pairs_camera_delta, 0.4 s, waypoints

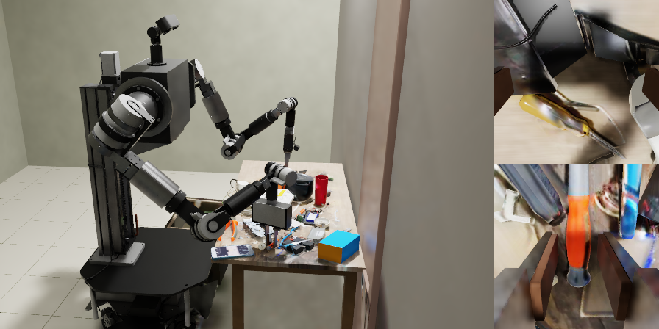R 89 291 1813, 1 94 34, 87 17 -47, 23. L 193 -10 2367, -4 94 33, -11 33 -94, 74. Camera 913, 0 -94 -34

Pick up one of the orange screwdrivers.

R: position x=+0 y=+4 z=+2 rotation rx=+0.0 ry=-0.1 rz=+0.1 grip=-5
